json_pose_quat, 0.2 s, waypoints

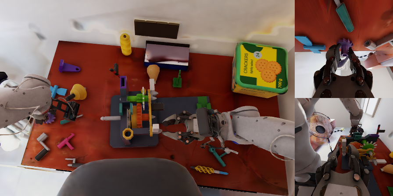R 324 -75 216, -3 100 1, 100 3 0, 25. L 418 366 33, 4 26 -97, -99 14 0, 21. Camera 167 -24 852, 37 0 -93, 0 -100 0
{"right": {"position": [0.324, -0.075, 0.216], "rotation": [0.511, -0.491, -0.505, -0.493], "gripper": 0.025}, "left": {"position": [0.418, 0.366, 0.033], "rotation": [0.100, -0.649, 0.749, 0.086], "gripper": 0.021}}

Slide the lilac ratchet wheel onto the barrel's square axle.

{"right": {"position": [0.325, -0.085, 0.217], "rotation": [0.511, -0.491, -0.503, -0.495]}, "left": {"rotation": [0.101, -0.648, 0.750, 0.086], "gripper": 0.000}}
